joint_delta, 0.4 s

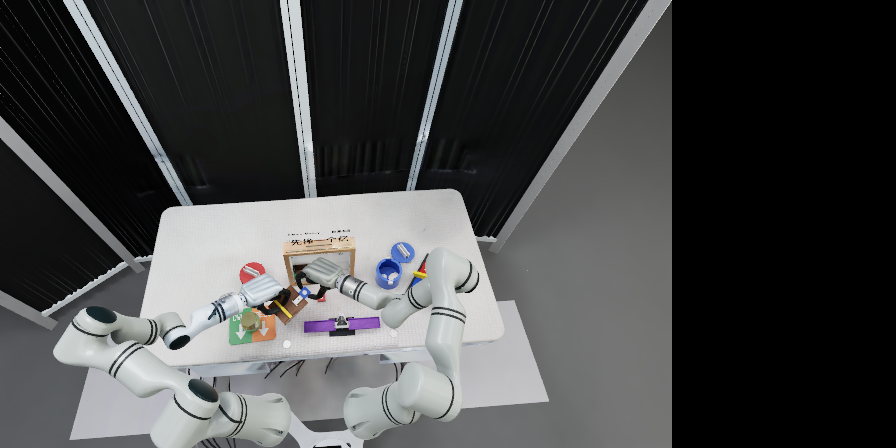R joints 75 -73 -2 -109 -57 56 -6, 347 32 167, -39 63 -67, 70 67 22, 25, tips -16 97 109, -32 119 134, -29 87 77, -41 86 60, -60 81 54. L joints -44 -57 -7 -111 98 42 -6, 305 103 162, -41 -53 -74, 64 -74 18, 7, tips 14 97 104, 40 106 133, 36 84 80, 49 85 63, 64 81 53. Camera -121 -46 1233, 55 -2 -83, -6 -100 -1

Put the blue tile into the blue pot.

R492509498515478489523475l500500500 L500500500499501500500493t500500500i500500500l500500500
